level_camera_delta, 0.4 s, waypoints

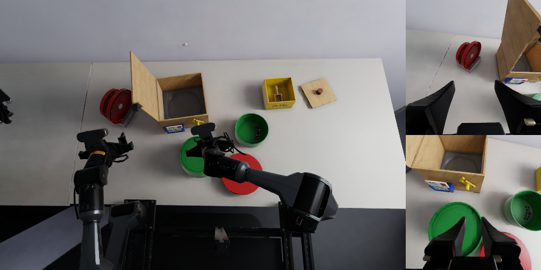R -27 873 252, -11 85 52, 98 -1 22, 27. L -347 775 241, -15 66 74, 98 2 18, 75. Camera 1031, -5 95 30, 100 5 0

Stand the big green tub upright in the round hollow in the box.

R522514488497498500499 L500500500500500500501
